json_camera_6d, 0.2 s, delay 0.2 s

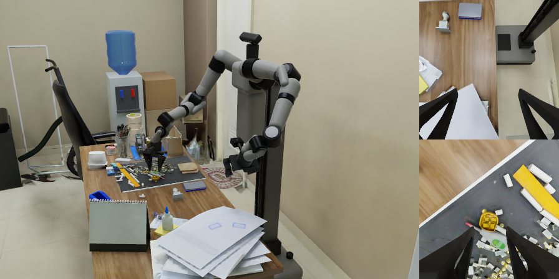R -272 145 1884, -6 99 10, -97 -8 23, 47. L 111 134 1500, -19 59 78, 95 -10 31, 89. Base. Camera 847, 0 -94 -34
{"right": {"position": [-0.272, 0.145, 1.884], "rotation": [-0.241, 0.078, -0.967, -0.969, -0.082, 0.234], "gripper": 0.047}, "left": {"position": [0.111, 0.134, 1.500], "rotation": [-0.259, -0.802, 0.539, 0.947, -0.100, 0.307], "gripper": 0.089}, "base": [0.000, 0.000, 0.000]}

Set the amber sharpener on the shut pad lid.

{"right": {"position": [-0.271, 0.150, 1.883], "rotation": [-0.234, 0.065, -0.970, -0.970, -0.084, 0.228], "gripper": 0.048}, "left": {"position": [0.111, 0.134, 1.500], "rotation": [-0.259, -0.802, 0.538, 0.947, -0.101, 0.306], "gripper": 0.090}, "base": [0.000, 0.000, 0.000]}
